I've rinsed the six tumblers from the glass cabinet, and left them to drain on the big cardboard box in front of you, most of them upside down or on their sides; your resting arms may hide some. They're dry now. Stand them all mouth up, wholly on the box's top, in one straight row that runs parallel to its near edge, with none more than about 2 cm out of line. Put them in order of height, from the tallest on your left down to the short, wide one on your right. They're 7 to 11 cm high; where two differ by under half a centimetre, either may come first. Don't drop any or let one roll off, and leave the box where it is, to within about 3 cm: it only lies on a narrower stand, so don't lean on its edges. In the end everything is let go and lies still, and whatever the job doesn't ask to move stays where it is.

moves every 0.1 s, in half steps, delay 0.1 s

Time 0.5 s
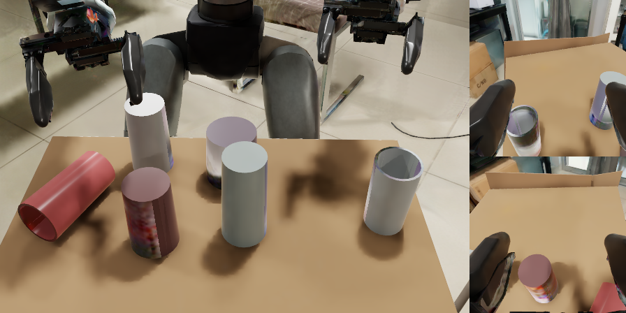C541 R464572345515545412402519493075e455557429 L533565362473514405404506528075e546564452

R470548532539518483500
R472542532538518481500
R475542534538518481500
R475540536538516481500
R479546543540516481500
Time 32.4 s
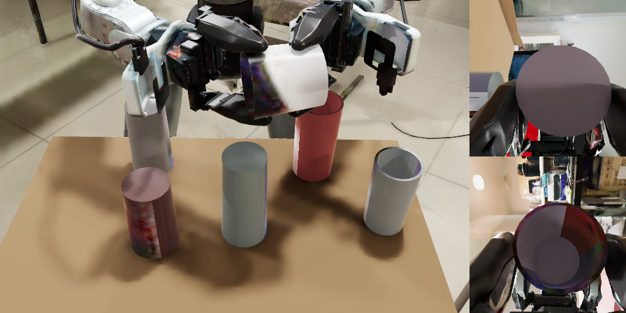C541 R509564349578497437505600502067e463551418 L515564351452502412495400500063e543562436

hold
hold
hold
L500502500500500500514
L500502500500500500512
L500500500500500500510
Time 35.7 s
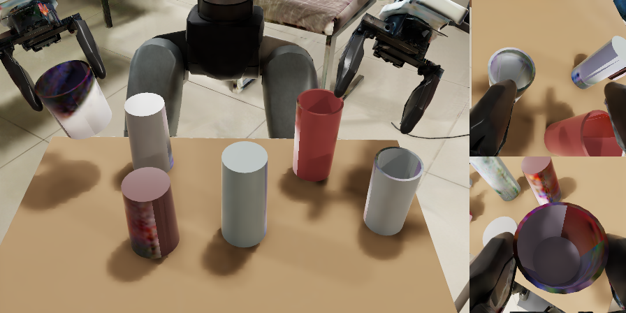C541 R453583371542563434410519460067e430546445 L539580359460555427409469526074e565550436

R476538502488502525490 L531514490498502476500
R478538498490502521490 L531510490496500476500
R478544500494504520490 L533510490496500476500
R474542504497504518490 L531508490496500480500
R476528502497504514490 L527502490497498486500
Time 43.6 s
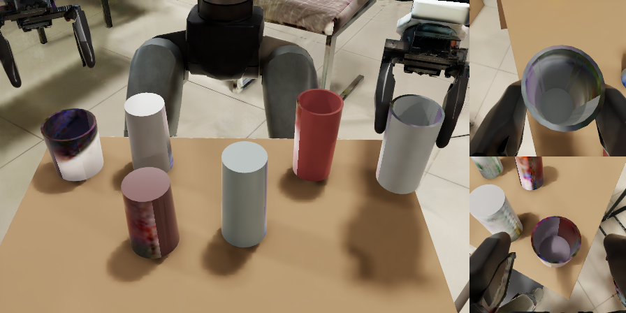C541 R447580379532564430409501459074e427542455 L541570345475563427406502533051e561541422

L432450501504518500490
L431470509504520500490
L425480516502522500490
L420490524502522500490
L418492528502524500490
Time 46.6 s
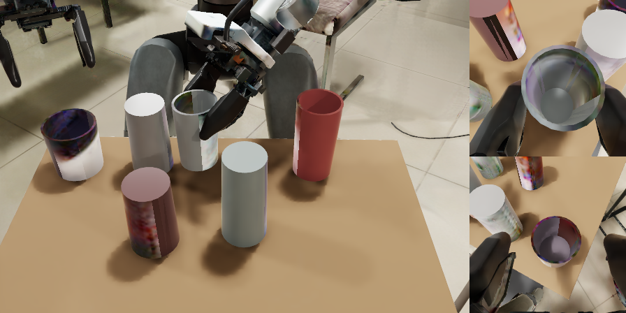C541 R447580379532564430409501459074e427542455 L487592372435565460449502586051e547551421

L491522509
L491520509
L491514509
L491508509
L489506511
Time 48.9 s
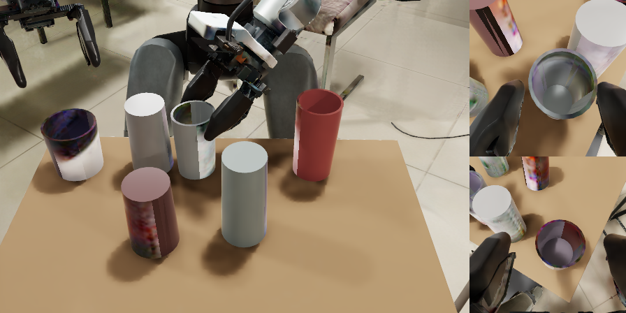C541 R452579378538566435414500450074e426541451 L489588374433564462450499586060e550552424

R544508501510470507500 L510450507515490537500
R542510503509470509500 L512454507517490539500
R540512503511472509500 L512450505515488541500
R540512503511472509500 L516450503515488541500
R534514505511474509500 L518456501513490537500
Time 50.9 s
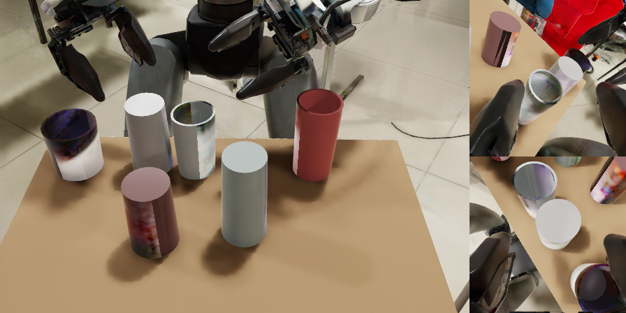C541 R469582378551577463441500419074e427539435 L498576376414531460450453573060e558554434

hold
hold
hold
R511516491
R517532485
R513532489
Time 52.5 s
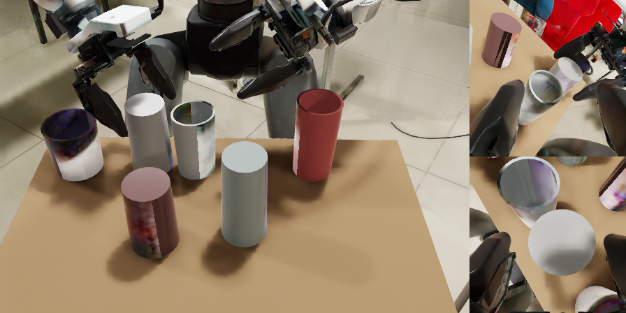C541 R475592374552577463442500419074e433544431 L498576376413531460450453572060e558554434

R502510496
R500506498
hold
hold
hold
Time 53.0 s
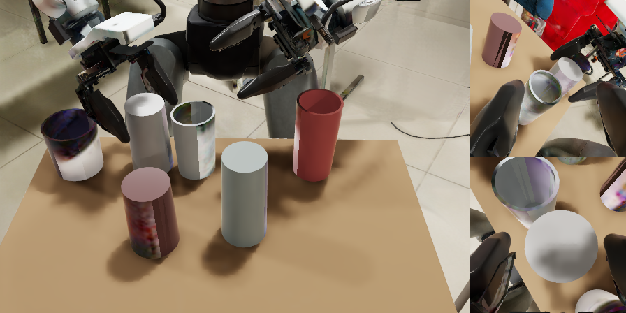C541 R475593373552577463442500419074e434545430 L498576376413531460450453572060e558554434

hold
R500500500500500498460 L500500500500502500514
R500500500500500498460 L500500500500500500514
R500500500500500498460 L500500500500500500508
R500500502502500500460
R500500502502500500460
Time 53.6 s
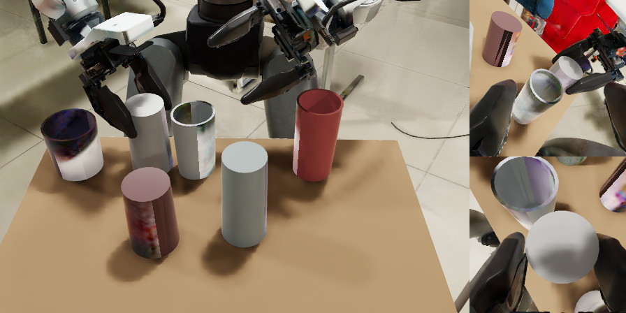C541 R475593373552577462442500419050e434545430 L498576376413531460450452572073e558554434

R500500502500500500460
R500470502 L500492500506500504500
R500440500 L502486498511498511500
R502442500 L504488498511496509500
R498434502500500496490 L504490496511496509500
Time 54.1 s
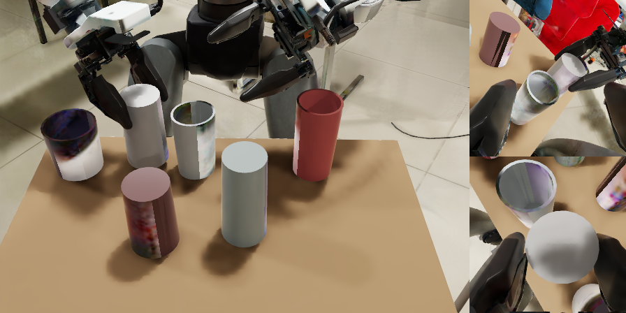C541 R474587374551578463441500419050e431542430 L499574376413529461451447569073e559554434

R488428505500502494490 L504490498511496509500
R482418505 L504488498511496511500
R481438509506506480490 L506486496513496513500
R477460512514512471490 L508486497517496515500
R469474512517518463490 L512488495519494517500
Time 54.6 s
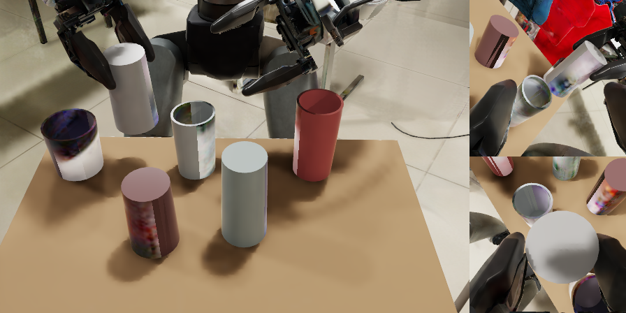C541 R470576376556575465439509421050e428538432 L500572376412525461454438563073e559554434

R465478507515520461490 L512486495519494517500
R474474500515518461490 L515488493519494517500
R484468493515518461490 L514490495519494517500
R505466486515518461490 L517490493519494517500
R521470484517520461490 L517490493519496517500
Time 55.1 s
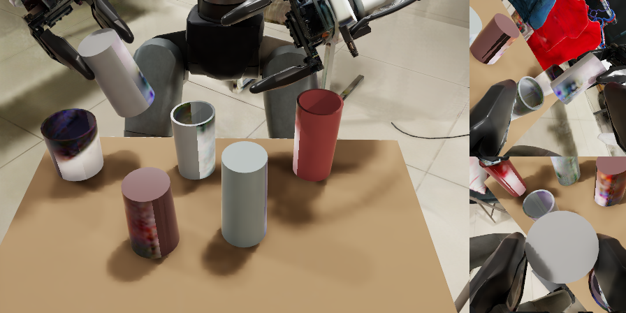C541 R466572376571561465434538435050e428539435 L503569374411519459460424551073e559554433

R532472480519518459490 L519492493519496517500
R532476480519520461490 L519492491519494517500
R532480480519520461490 L519492491519494517500
R533480482519518461490 L517492491519494517500
R534478480519518461490 L517492493519494517500
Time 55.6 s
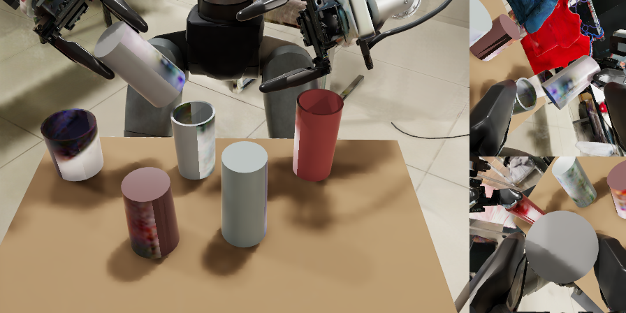C541 R474569372580546462440564452050e433544432 L507568373411514458468414539073e559553433

R534480480519518461490 L517492493519494519500
R536480481519518461490 L517492493517496519500
R536482481517518461490 L517492491517496519500
R538480481517518461490 L517492493519496517500
R537482483517518461490 L517492493519494517500
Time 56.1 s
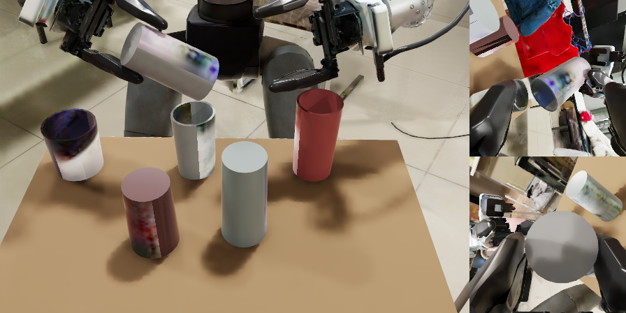C541 R481567368584529455455584471050e440550430 L510567371411508455478406526073e559552432

R537482483517516461490 L517492493519494517500
R537482483517516461490 L517492491519494519500
R538484481517516461490 L517492491519494519500
R539482483517516461490 L517490491519494519500
R525484488510510473490 L508492495511498513500
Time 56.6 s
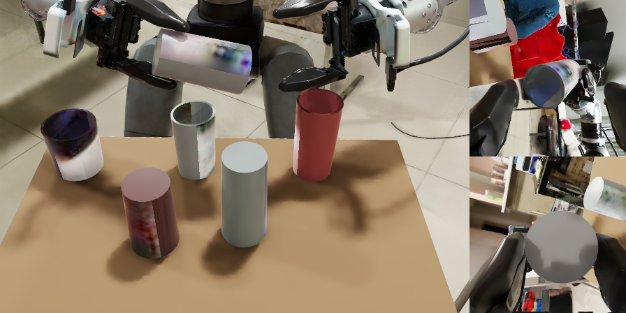C541 R489567365583514447476596488050e449555430 L514566370412504452488402513073e559552431

R523484490508510475490 L508492497511498513500
R523486490508510477490 L506494496509498513500
R529484490508508473490 L508492497511498513500
R517488493505504482490 L504494496507498509500
R516490495503504486490 L504492496505498508500
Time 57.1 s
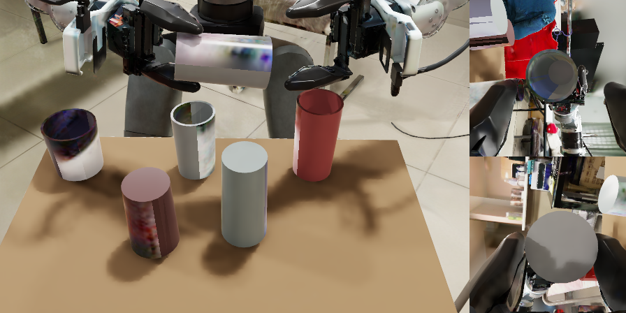C541 R492566363581508441488599497050e454557431 L516566369413502451494400507073e559551430

R520486496503504484490 L504492496505498508500
R525484494504504480490 L504494496507498509500
R521486494506506480490 L504492496509498509500
R520488496505504482490 L504492496507498509500
R518484497501502488490 L502492498506500506500e488506495
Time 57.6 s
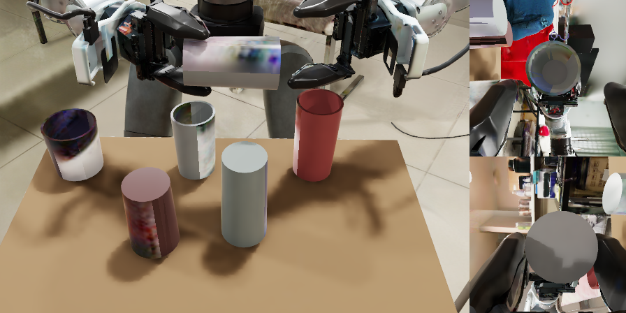C541 R495566361578502437498600502050e458558432 L517565368414500449498400502073e559551430

R512488501498500494490 L498494500e488506495
R510488503496498496490
R510486503496496496490
R510486503496496496490
R512486503496496496490
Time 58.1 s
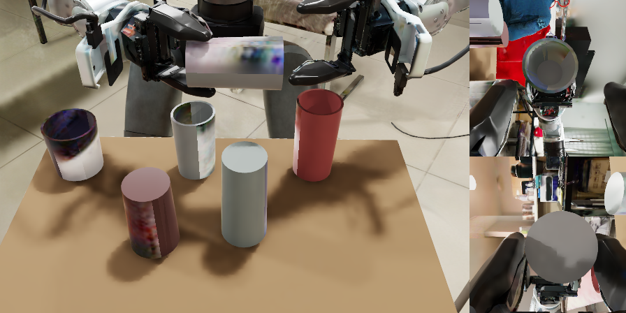C541 R495566361577502436500600503050e459558432 L517564368414499449500400501073e558552429

R510488503496496496490
R508490503
R506494502
hold
hold
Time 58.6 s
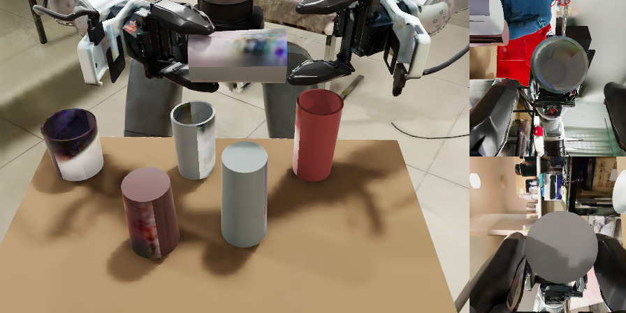C541 R496565361577500437501600501050e459558432 L517564368414499449500400501073e558552429

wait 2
L483500489498500500500
L469500482
L464502477496500498500
L473502482
L479502484
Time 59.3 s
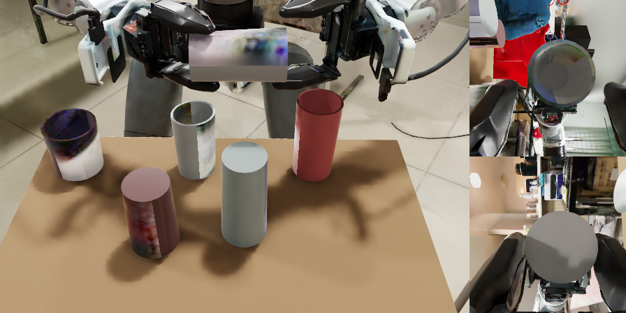C541 R496565361578500437502600501050e459558432 L512564365414499449500400502073e555552427

L481500489498502498500
L483500489
L485500491
L485500491496500498500
L485498491
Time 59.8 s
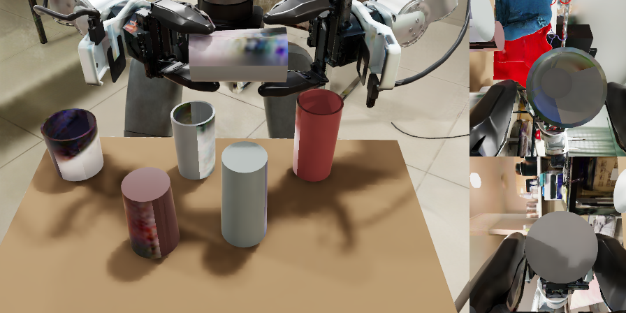C541 R496565361578500437502600501050e459558432 L508565363413499450499400502073e553551424

L487498491
L492496493
L496498498
L498496500
L498496500
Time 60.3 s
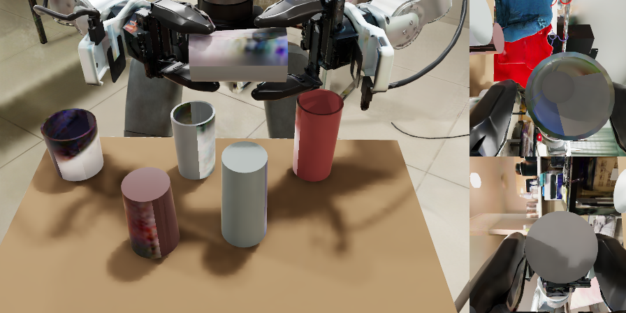C541 R496564361578500437502600501050e459558432 L507564362413500450498400504073e552551424

L498496500
L498496500
L498496500
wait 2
L500500498500500502460
L500500498500500502460
L500502500500500500460
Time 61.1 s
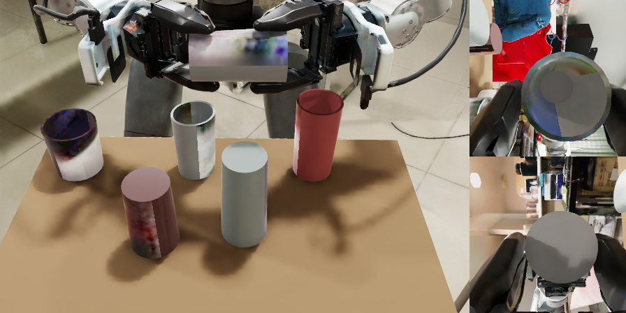C541 R496565361577500437501600501050e459558432 L506564362413498450499400504055e552551424

L500502500500500498460
L500502500500500498460
L500502500502500498460
hold
hold
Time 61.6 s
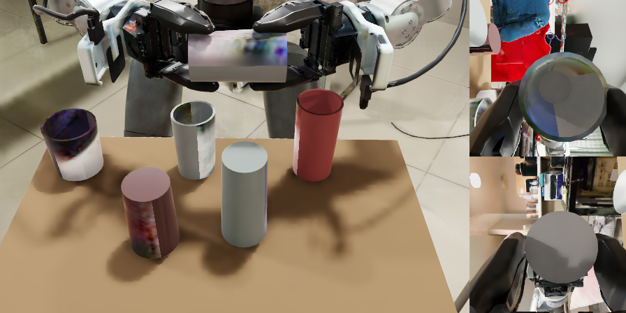C541 R496564361577499437502600501050e459558432 L506564362413499450499400504055e552551423

hold
hold
R502500500500500500520
R502500500500500500520
R500500500500500500517
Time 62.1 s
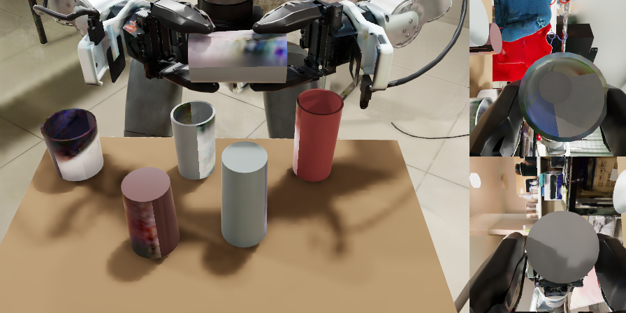C541 R496564361578499437502600501067e459558432 L506565362413501450497400503055e552551423

L500494500
L500494500
hold
hold
R483502511
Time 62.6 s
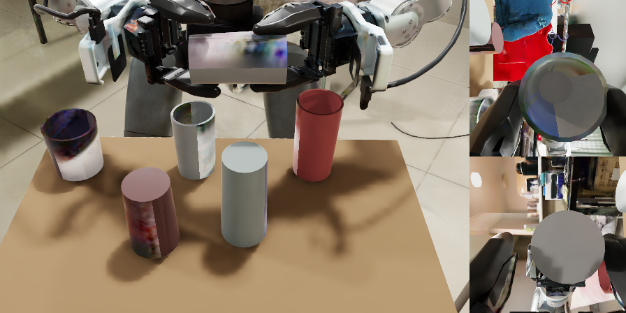C541 R496564361578499437502600501068e458558433 L506564362413500450498400503055e552551424

R470502524
R466500529498498506500
R468496526495498512500
R477496518493494519500 L500502500491508489490
R483498515492494523500 L500504504484514479490
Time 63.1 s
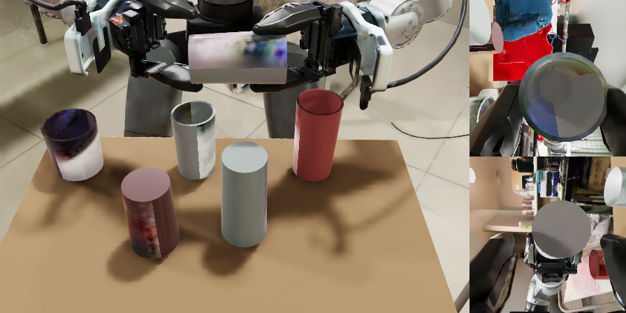C541 R490565366579505439493600498068e455559435 L506564362412501452496400506055e552549422

R485500511492494527500 L500508506480520470490
R489502511492492527500 L499510508478522468490
R487506511492492529500 L500510506478522468490
R487508511492492531500 L502514506478522466490
R487506509492494529500 L502512506478520466490
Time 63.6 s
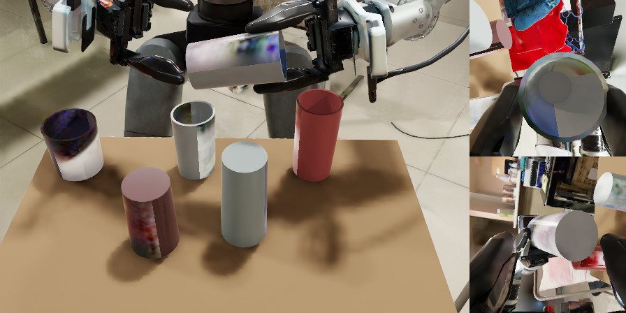C541 R488564368581516443475596491068e451557435 L506566364407513465478405523055e553545419

R487506509492494529500 L502510506478520466490
R485506507492494529500e468488502 L502508504478520468490
R483506507494492532500e464486501 L500504504476522468490
R486502505492494527500 L502506502476522466490
R490500505492494525500 L502506504476522466490
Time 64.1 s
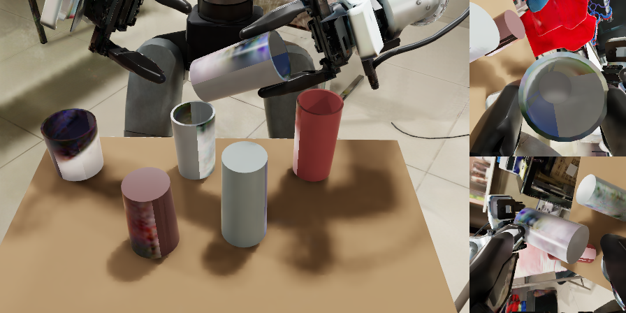C541 R485565369579531446454587484068e446555434 L505568366408531477462417541055e554540416

R486500501490494527500 L502506502476522468490
R482504497492494529500 L504506502476522468490
R483504493492494529500 L504504500474520468490
R483504491492494529500e473476486 L504504500474520466490
R485506489492494531500e473476484 L502502500474520468490
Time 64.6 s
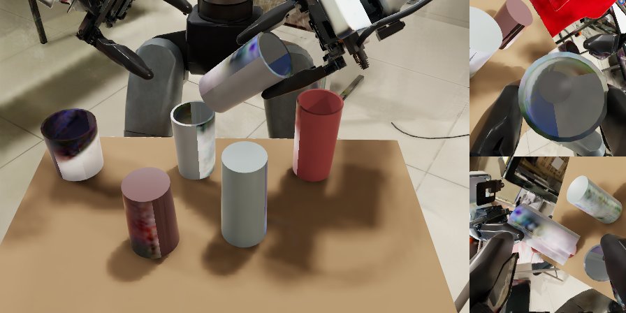C541 R482565369573545449437573474068e442552431 L505570368415550486453438563055e554536414

R487502485492494529500 L504504498474520466490
R495498486490494525500 L504504498474520468490
R487502485492496527500 L504504496474520466490
R483506487492496531500 L504502496474520468490
R479504486492496531500 L506502494474520466490
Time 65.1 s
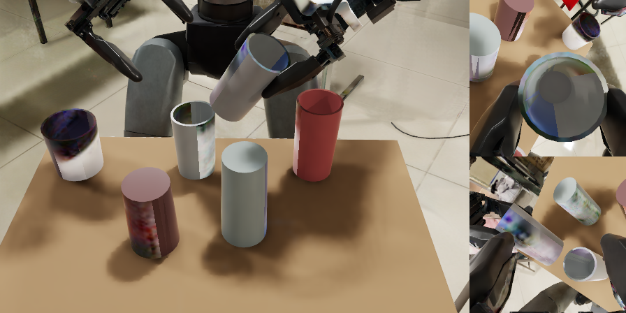C541 R482565367567555451427559466068e439548428 L505571369425565490453458578055e554534413

R478504494490496531500e479476492 L506502494474520468490
R478502500490496529500e478478498 L506502494472520468490
R484498505490496527500 L506502494472520468490
R491496507490494525500 L507500492472520468490
R487496507490494527500 L507502492473518466490
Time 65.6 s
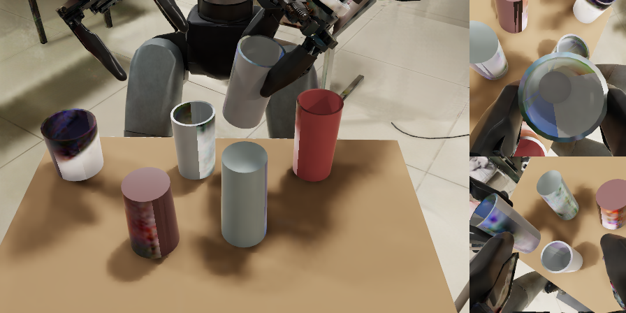C541 R480566368556567450418537457068e435543426 L505573370441580490462484591055e554531412

R487496507490496529500 L509502493473518466490
R487496507490496527500e482480499 L504526502478514476490
R487496507490496525500e480476498 L501550510485508485490
R490496503493498517500 L499546508488502493490
R498494502493498514500 L500542498490500495490
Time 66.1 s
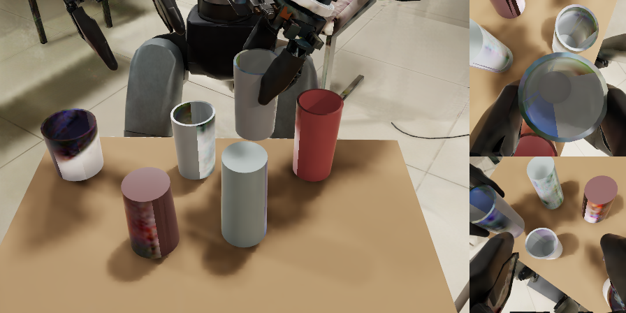C541 R478567371546573450415519451068e433541425 L506581374452587488469496595055e553533412

R492492497493500514500 L499536490492500499490
R490494499493500514500 L501538488494498500490
R488494499493500512500e486480501 L505532486494496500490
R488494497495502508500e484478501 L503522486492496499490
R490492495495502508500 L503518486492498499490
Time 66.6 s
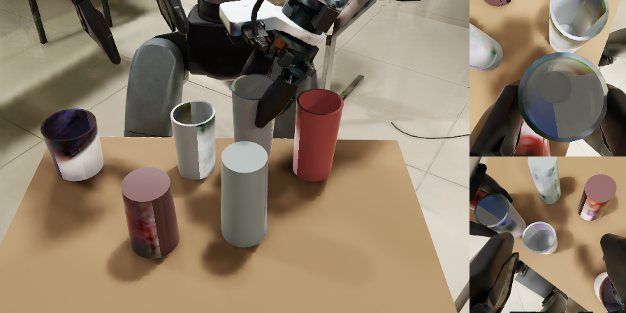C541 R477567372539576448415509448068e432539425 L505589375452587487470497595055e552537413

R498492496496502506500 L503514486494498500490
R492492495493502508500 L503514486
R490494495493502508500 L503514486
R488494495493502508500 L503514488
R488494495495502510500 L505514488
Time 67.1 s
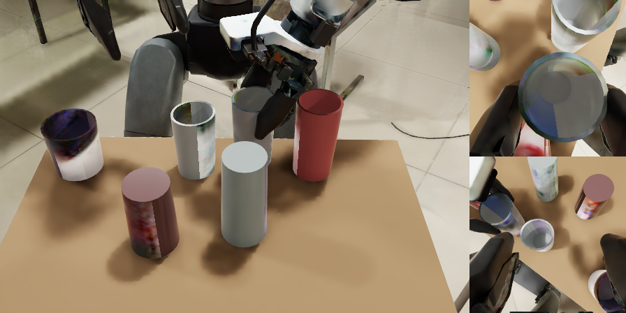C541 R478567373537577448416504446068e431537424 L505593374452587487470498595055e552539414

R488494493495502508500e492486497 L505510488
R490494493496502504500e492486499 L503504488494498500490
R491494491 L503498488
R497490490496504498500 L503498488
R491492489496506500500 L503496488
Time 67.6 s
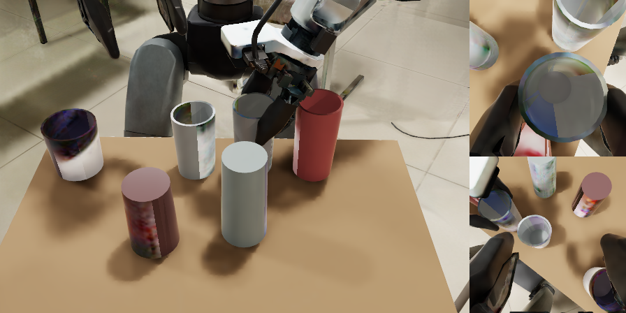C541 R478567373535578447416500446068e431536424 L505595374452587487470498595055e551540414

R491492489 L503498488
R494494494 L501498492
R496498496 L500496494
L500496496
hold
